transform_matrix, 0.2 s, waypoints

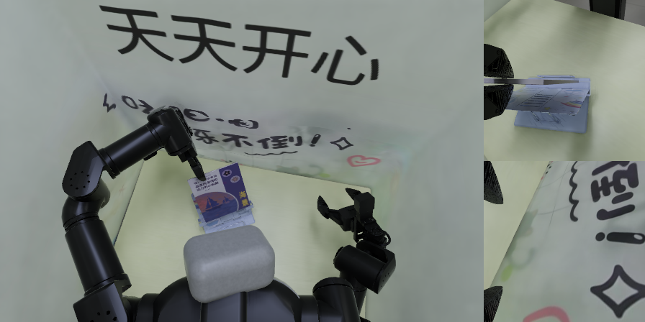R 384 -328 248, 78 24 -57, 29 -96 -1, 92. L 429 119 259, -41 -32 -85, 81 31 -50, 6. Camera 50 -43 1286, 40 2 -92, 1 -100 -2
right matrix: 0.549 0.287 0.785 0.384 0.153 -0.958 0.244 -0.328 0.821 -0.014 -0.570 0.248; gripper: 0.092
left matrix: -0.422 0.808 -0.410 0.429 0.897 0.306 -0.320 0.119 -0.133 -0.503 -0.854 0.259; gripper: 0.006

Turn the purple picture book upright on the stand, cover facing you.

left matrix: -0.412 0.810 -0.418 0.429 0.903 0.302 -0.306 0.123 -0.122 -0.503 -0.856 0.260; gripper: 0.000
